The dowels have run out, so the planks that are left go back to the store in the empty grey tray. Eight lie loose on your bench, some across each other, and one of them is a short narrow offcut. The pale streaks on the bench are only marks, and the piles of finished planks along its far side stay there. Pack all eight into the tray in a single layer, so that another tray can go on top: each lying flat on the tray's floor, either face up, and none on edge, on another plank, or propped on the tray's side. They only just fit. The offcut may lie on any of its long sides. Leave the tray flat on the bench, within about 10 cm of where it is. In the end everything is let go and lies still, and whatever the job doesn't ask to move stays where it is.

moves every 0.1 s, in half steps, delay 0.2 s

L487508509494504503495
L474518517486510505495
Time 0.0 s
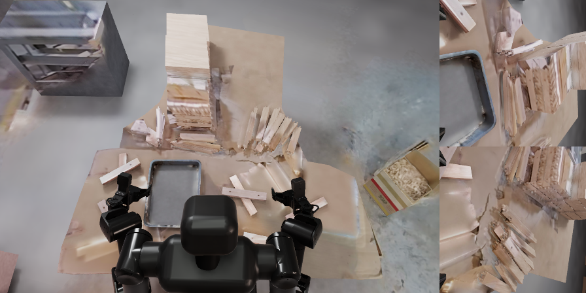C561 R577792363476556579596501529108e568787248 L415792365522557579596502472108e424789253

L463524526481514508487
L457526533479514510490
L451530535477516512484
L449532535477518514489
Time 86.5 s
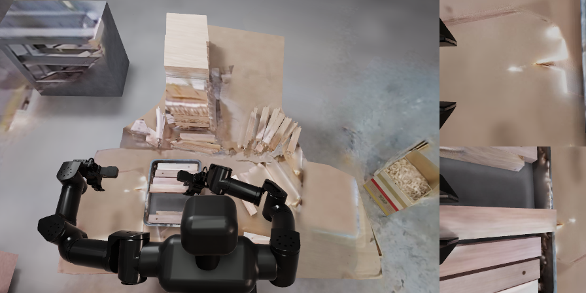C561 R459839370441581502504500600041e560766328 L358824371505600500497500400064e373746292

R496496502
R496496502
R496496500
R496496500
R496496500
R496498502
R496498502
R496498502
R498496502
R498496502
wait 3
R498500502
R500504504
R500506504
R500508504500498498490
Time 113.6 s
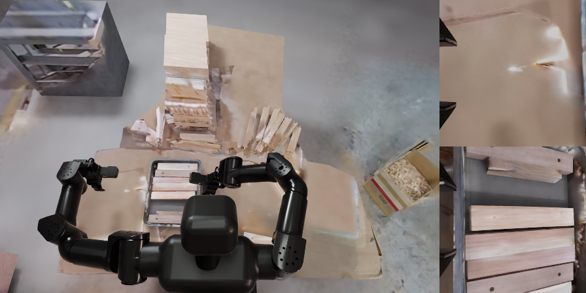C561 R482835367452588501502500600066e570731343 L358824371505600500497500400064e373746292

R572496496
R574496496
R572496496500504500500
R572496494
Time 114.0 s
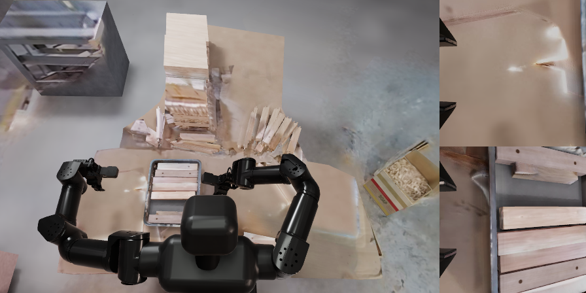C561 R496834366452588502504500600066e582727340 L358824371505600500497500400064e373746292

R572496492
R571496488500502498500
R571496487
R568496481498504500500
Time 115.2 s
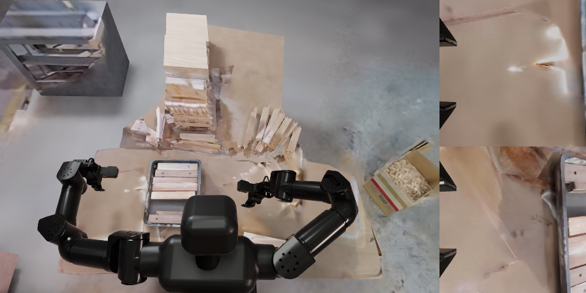C561 R537833356453588505509499600066e612720319 L358824371505600500497500400064e373746292

R556502456500504500500
R553502454
R551502450498504500500
R549502449
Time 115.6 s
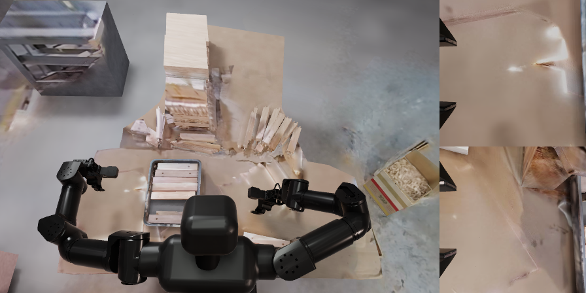C561 R549833348453588506511499599066e620720307 L358824371505600500497500400064e373746292

R547502447
R545502447500504500500
R543502447
R543502445500504500500
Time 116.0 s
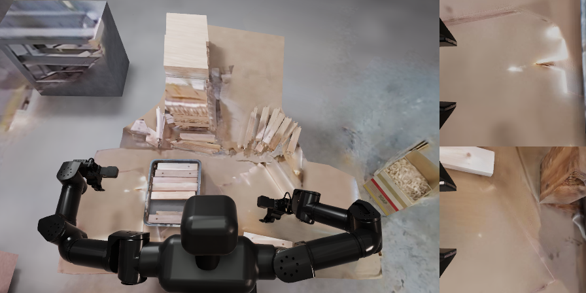C561 R559834337454588506512500599066e626721291 L358824371505600500497500400064e373746292

R543504445500506500500
R543504445498506502500
R543502447
R545502447500506500500
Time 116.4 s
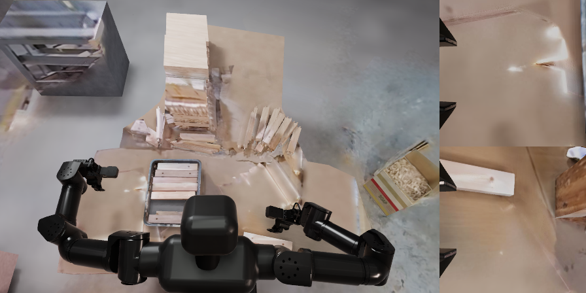C561 R567834326454589507514500599066e628726269 L358824371505600500497500400064e373746292

R546504445500506500500
R541504447
R540506456500504498500
R532504464
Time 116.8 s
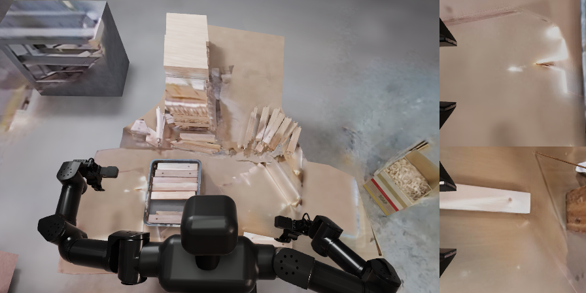C561 R576835316453588508516500599066e625728251 L358824371505600500497500400064e373746292

R518502478
R514502482
R514502482
R518502480
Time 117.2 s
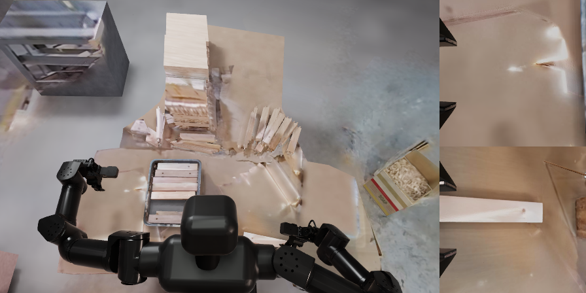C561 R581835310454588509518499598066e623727243 L358824371505600500497500400064e373746292

R514502484
R513502487498502500500
R509500489
R509500491
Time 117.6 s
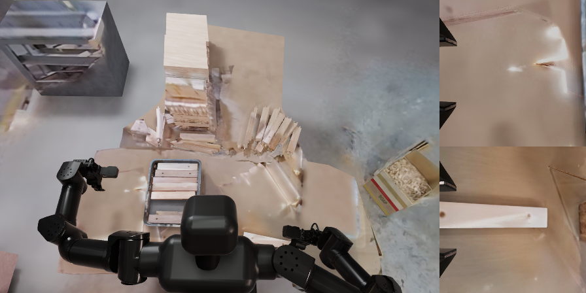C561 R583835307454588509518499598066e622726241 L358824371505600500497500400064e373746292

R507500491
R509502491
R507502491
R505500493
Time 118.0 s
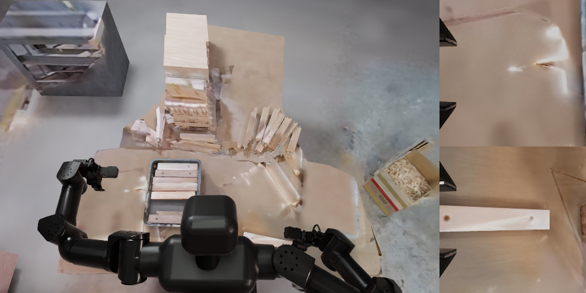C561 R584835305454588509518500598066e622726240 L358824371505600500497500400064e373746292

R504500498
hold
hold
hold
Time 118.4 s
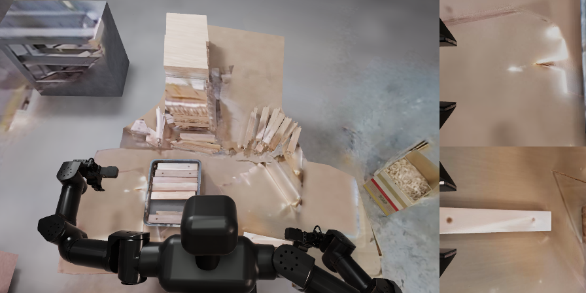C561 R585836305454588509518500598066e622726240 L358824371505600500497500400064e373746292

hold
R490514501
R480528502
R472540503
R474542503
R478536500
R488522499
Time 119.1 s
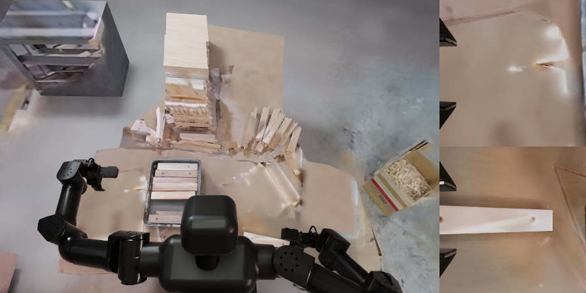C561 R581841306454588509518500598066e623727245 L358824371505600500497500400064e373746292

R494518499
R496520500
R496520498
R498516500
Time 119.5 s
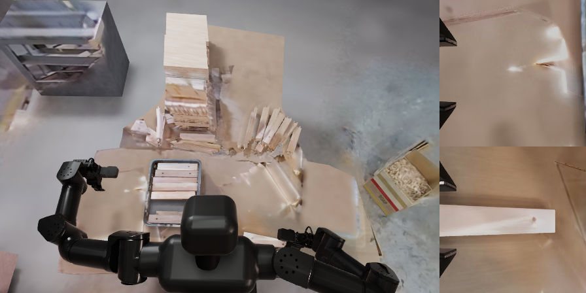C561 R579846306454588509518500598066e625729251 L358824371505600500497500400064e373746292

R498514500
R498512500e508492537
R498510498e508490541
R499512494
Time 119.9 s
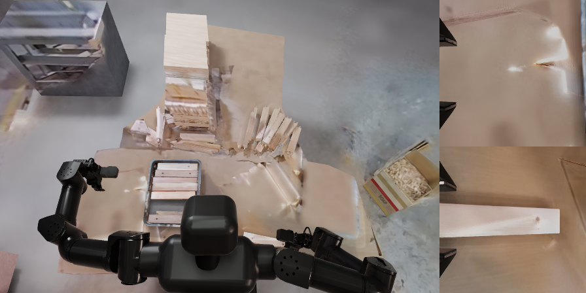C561 R579849306454588509519500598066e626729256 L358824371505600500497500400064e373746292

R499512494
R500508496500498500500
R500504500500498500461e503492524
R500502500500500500461e502494518
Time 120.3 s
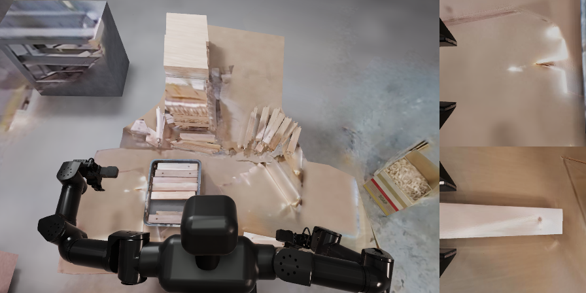C561 R578851306454588508518500598066e628728262 L358824371505600500497500400064e373746292

R500500498500500500471
R500500498500500500487
R500500498500500500487
R500500498500500500487
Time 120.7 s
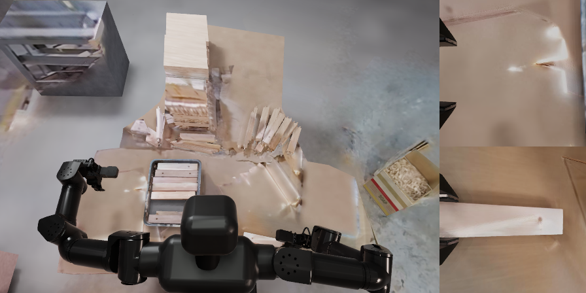C561 R579851306454588508518500598042e628727264 L358824371505600500497500400064e373746292

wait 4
R498482498
R498466500
R498448516
R497442526
R493452547
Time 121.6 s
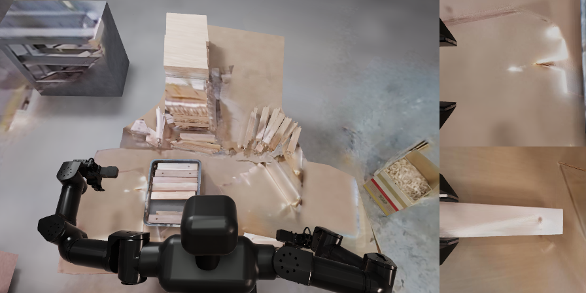C561 R578847305454589507517501599042e627727257 L358824371505600500497500400064e373746292

R490466561502498500490
R488476574
R486480578
R488484576502496500490
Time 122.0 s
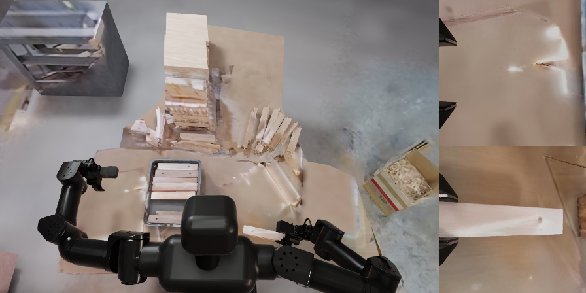C561 R577839314454589507517501599042e626726255 L358824371505600500497500400064e373746292

R490486573
R485488572502496500490
R481488572
R473490567500496500490
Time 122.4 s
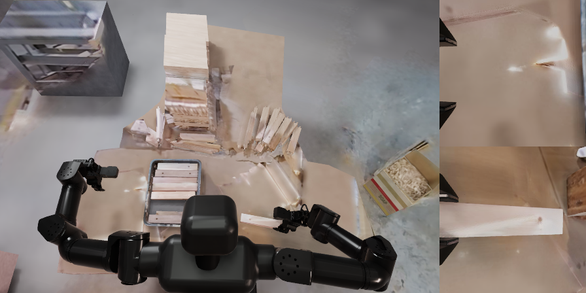C561 R574836328454588507515500599042e628725270 L358824371505600500497500400064e373746292

R466490564
R458492559502496498490
R454492555
R445494546500496500490
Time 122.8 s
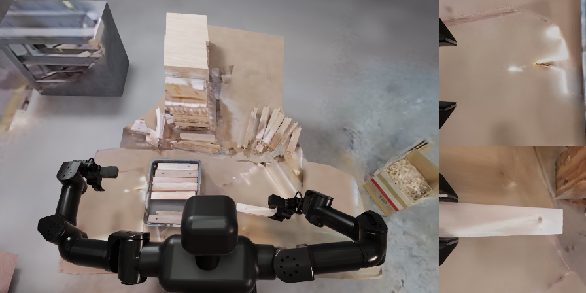C561 R569834341454588506513500599042e627722287 L358824371505600500497500400064e373746292

R440496541
R435500533502496500490e474504561
R432500527502494500490e472508555
R428500522
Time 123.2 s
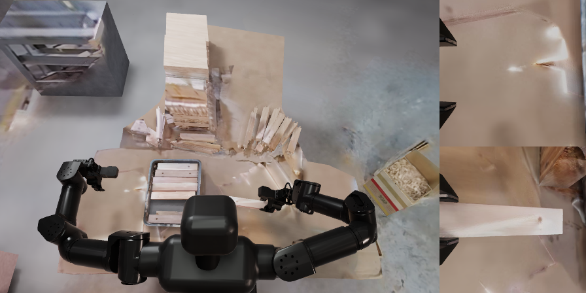C561 R558833350454589505512500599042e622720302 L358824371505600500497500400064e373746292

R428500522
R428500520500496500490
R428500522
R430500521
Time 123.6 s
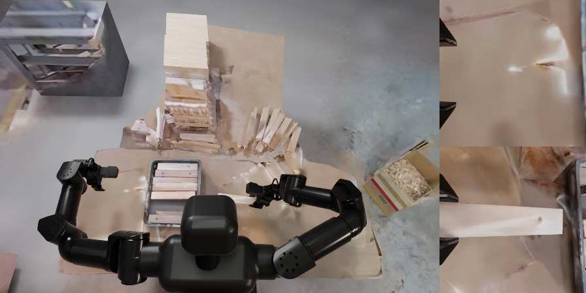C561 R544833355454589504509500600042e616721313 L358824371505600500497500400064e373746292

R430502521500496500490
R430502521
R428500524
R428500522502496500490
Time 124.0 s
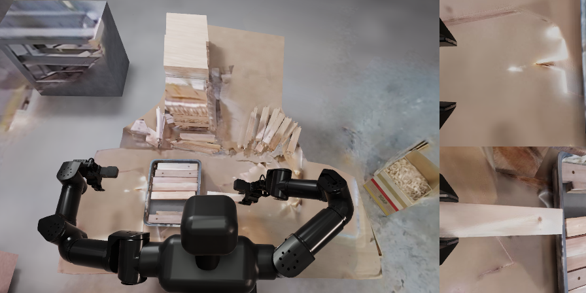C561 R530834358454589503507500600042e607723323 L358824371505600500497500400064e373746292

R428500522
R428500524
R428500524500498502490
R428500524
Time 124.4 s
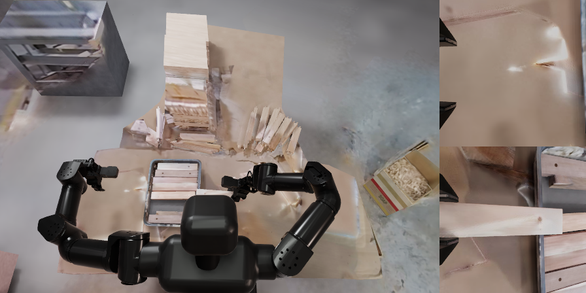C561 R516834362454589502505500600042e598725332 L358824371505600500497500400064e373746292

R430500521500496500490
R428500520
R428500520
R427502518502498500490
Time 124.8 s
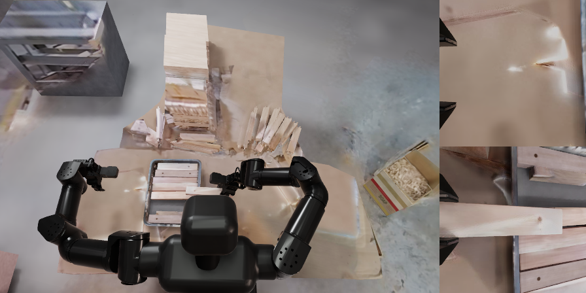C561 R503834367454589501503500600042e587727338 L358824371505600500497500400064e373746292

R427502516502496500490
R424502506
R426502500500498502490
R425504494
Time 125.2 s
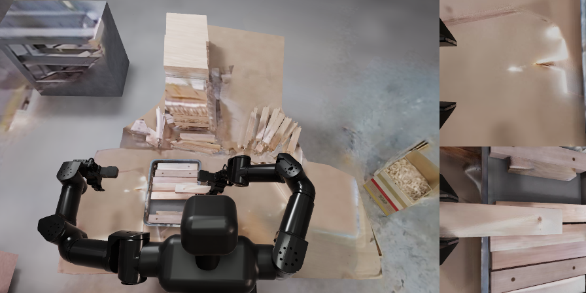C561 R489835369454589501501500600042e575730342 L358824371505600500497500400064e373746292

R427506490
R427508479
R431508473
R458504482
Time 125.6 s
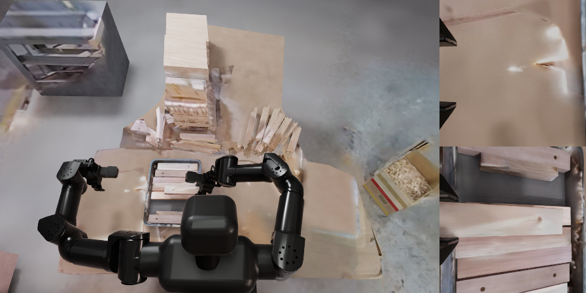C561 R474836368454589500500500600042e564733344 L358824371505600500497500400064e373746292

R464504482
R466506481e481530492
R459504472e479534490
R472502485
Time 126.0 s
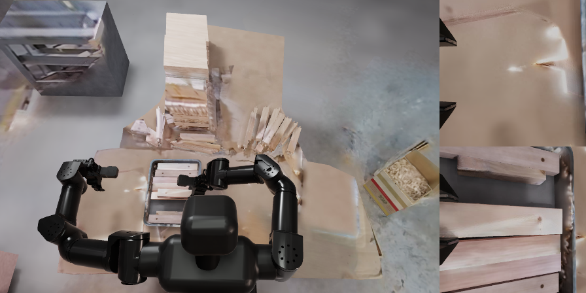C561 R466837364454589501500499600042e557736344 L358824371505600500497500400064e373746292

R479500488
R483502490
R480502486
R483502488e493522493
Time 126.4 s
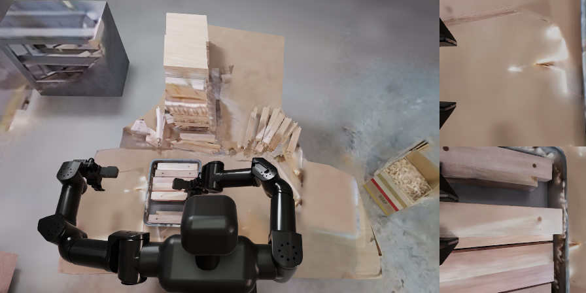C561 R461838360454589500500500600042e555741343 L358824371505600500497500400064e373746292

R487500493e497524492
R487500491
R489500491
R489500493
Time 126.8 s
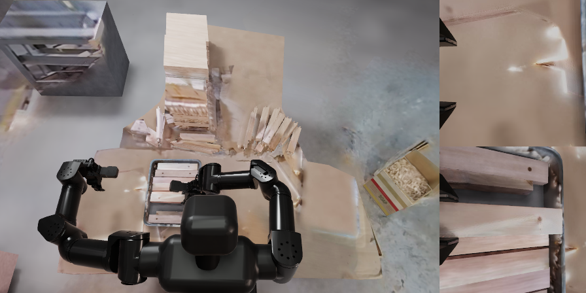C561 R458839358454589501500500600042e553744342 L358824371505600500497500400064e373746292

R489500493
R491500495e497516492
R494500499e499516494
R494498499
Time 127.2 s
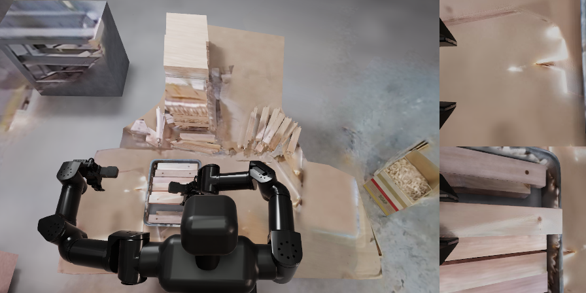C561 R457839356454589501500499600042e553745341 L358824371505600500497500400064e373746292

hold
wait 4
R500502498500498500490
R500508496
R499514492
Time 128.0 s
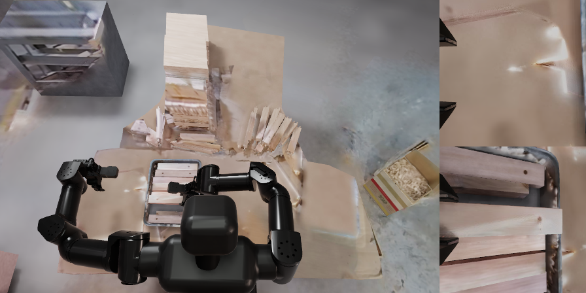C561 R456839356453589500500500600042e553747341 L358824371505600500497500400064e373746292

R501518490
R501518488
R501518490500498500490e503524490
R501518492e503526488
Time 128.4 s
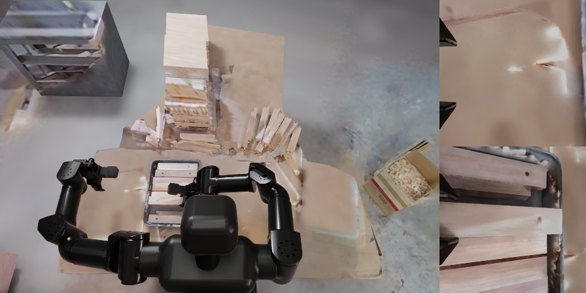C561 R456841355453588500500500600042e552748340 L358824371505600500497500400064e373746292

R501516494
R502514496
R500512498
R500512498
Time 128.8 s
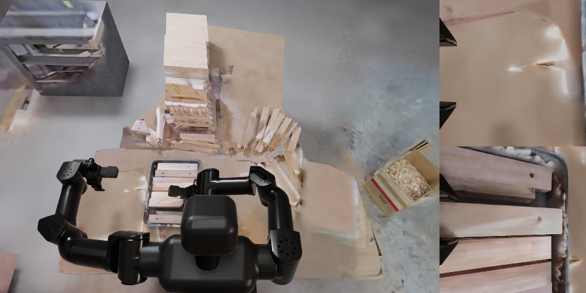C561 R456844354453588500499500600042e552751338 L358824371505600500497500400064e373746292

R500508496
R500508496
R500510498e501520490
R502508498e503518490
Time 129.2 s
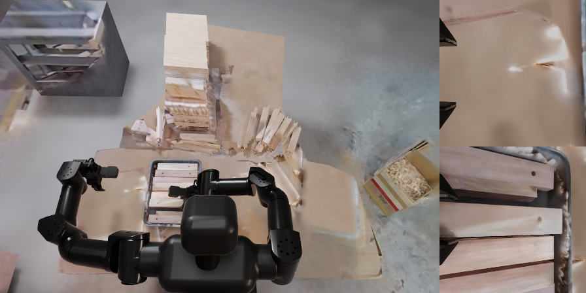C561 R456846354453588500499500600042e552753338 L358824371505600500497500400064e373746292

R500504496
hold
hold
hold
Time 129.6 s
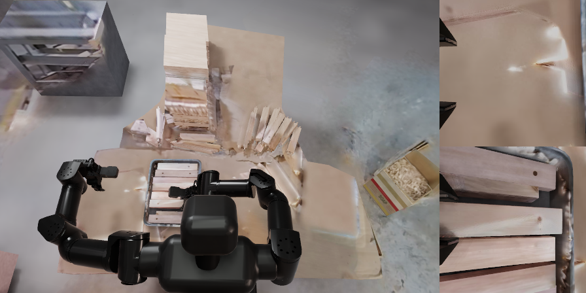C561 R456847354453589500499500600042e552755337 L358824371505600500497500400064e373746292

hold
R500500500500500500514
R500500500500500500510
R500500500500500500507
hold
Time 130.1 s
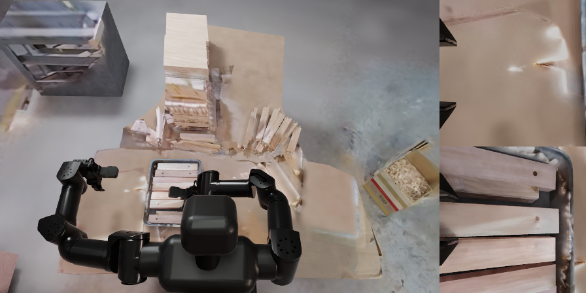C561 R456847354453588500499500600047e552755337 L358824371505600500497500400064e373746292

hold
hold
R502482502
R502466504
R506446515
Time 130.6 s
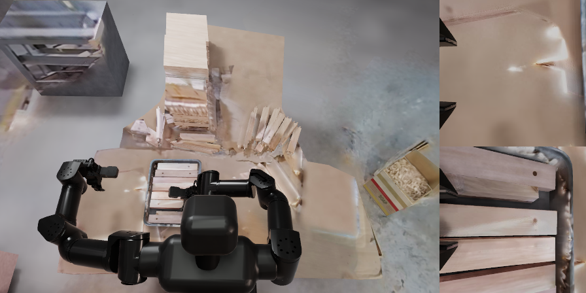C561 R456847353453589499499500600051e553754337 L358824371505600500497500400064e373746292

R512438519
R525440530502500500505
R534446537502500500505
R547456541500500500505
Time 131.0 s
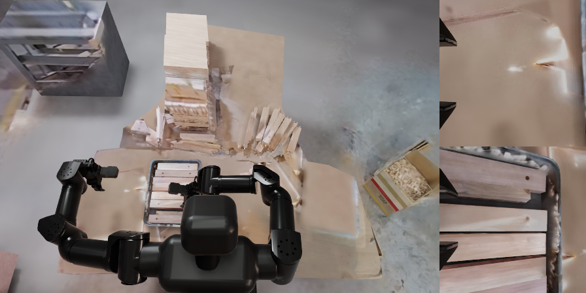C561 R458837355453589499498500600051e556749339 L358824371505600500497500400064e373746292

R551464543
R557468542
R558470538
R562474532502500500505e554480494
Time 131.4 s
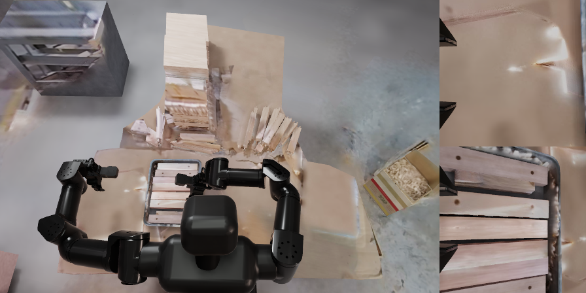C561 R467829363453588499498501600056e564743341 L358824371505600500497500400064e373746292

R565478525502502498505e555482492
R568480517500502500505
R570478511
R569484507
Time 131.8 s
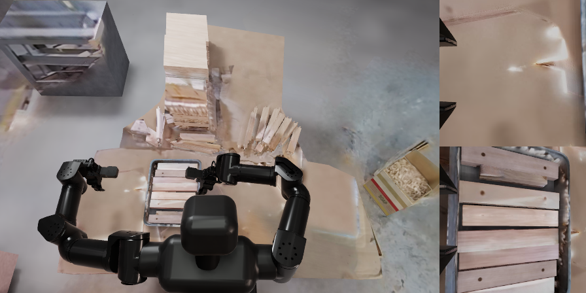C561 R479824368453588499499500600060e575738340 L358824371505600500497500400064e373746292

R557490502
R546494499
R528496497
R522496500500500498505
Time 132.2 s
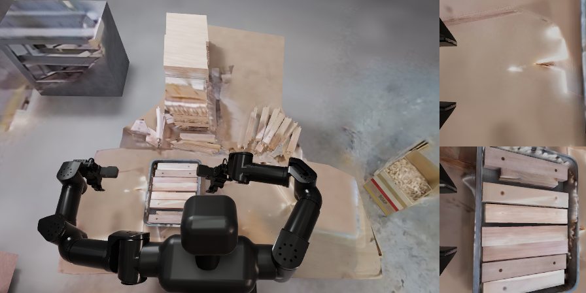C561 R490820370453588499499500600062e585735337 L358824371505600500497500400064e373746292

R522496500500500498505
R526498499
R522498498
R518498498
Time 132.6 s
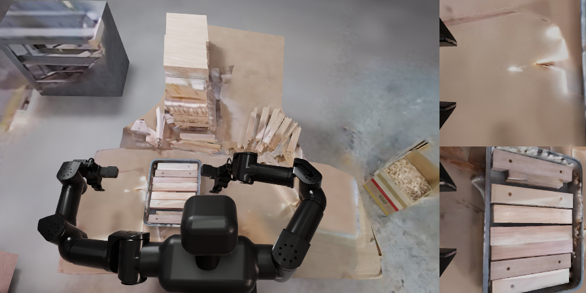C561 R495819370454589500499500600066e588733336 L358824371505600500497500400064e373746292

R514498501
R512500499
R512500499
R512500499
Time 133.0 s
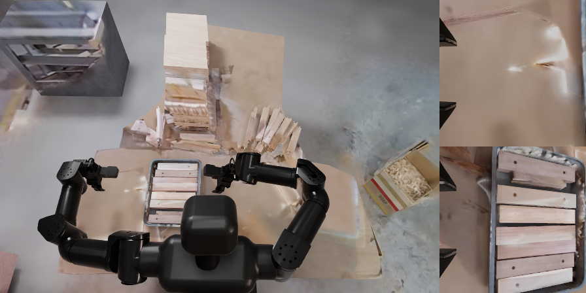C561 R498819370454589500499500600066e591733335 L358824371505600500497500400064e373746292

R512498499
R508500499
R504500500
hold
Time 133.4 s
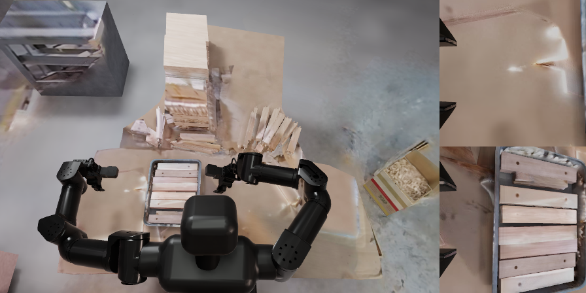C561 R500819369454589500499500600066e592732334 L358824371505600500497500400064e373746292

hold
hold
hold
hold
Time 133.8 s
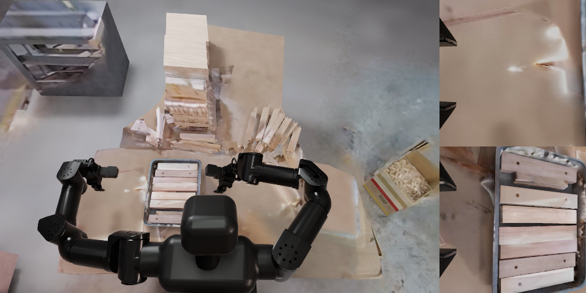C561 R500819369454589500499500600066e592732334 L358824371505600500497500400064e373746292

hold
hold
hold
hold
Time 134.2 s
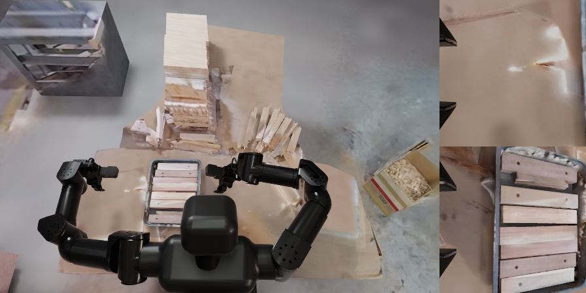C561 R500819369454589500499500600066e592732334 L358824371505600500497500400064e373746292

hold
hold
hold
hold
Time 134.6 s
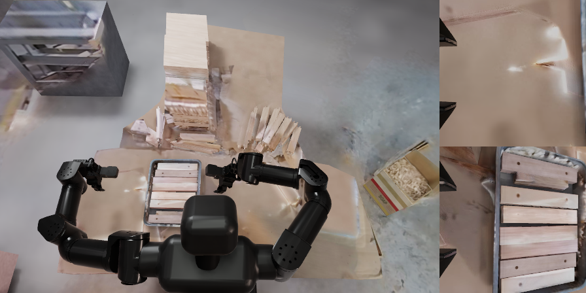C561 R500819369454589500499500600066e592732334 L358824371505600500497500400064e373746292

done
